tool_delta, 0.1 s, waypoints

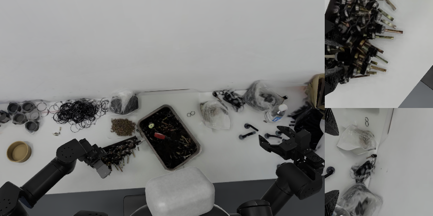R 467 1118 328, -35 58 74, 91 1 42, 92. L -316 1305 229, 0 100 0, -76 0 -65, 37. Camera 1341, 0 93 36, 100 0 0

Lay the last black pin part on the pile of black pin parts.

L502500473501501500501
